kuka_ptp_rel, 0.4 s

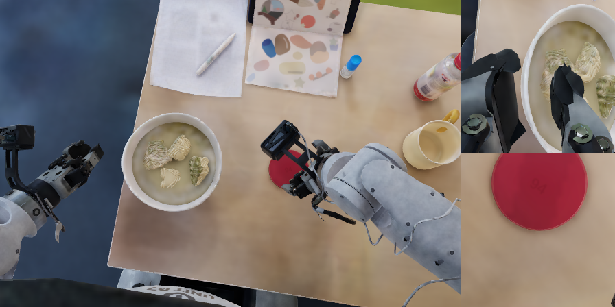R joints -35 -30 19 -118 -29 2 66, 346 -171 99, 18 25 -95, 82 -57 0, 103. L joints 129 -70 -102 -138 28 9 -38, 311 236 173, 76 -35 -55, 7 -80 60, 18. Camera 213 -41 920, 17 2 -98, 14 -99 0

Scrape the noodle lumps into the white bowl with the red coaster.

END
